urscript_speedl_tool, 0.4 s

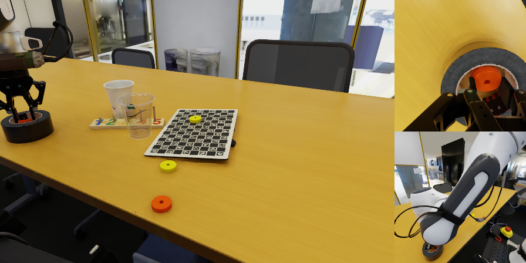R -464 277 654, 0 100 0, -91 0 -41, 35. Camera 332, 0 44 90, 100 1 0

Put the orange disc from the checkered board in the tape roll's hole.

speedl(in_tool([0.001, -0.001, -0.001, 0.00, 0.00, 0.00]), a=5)
rq_move(254)
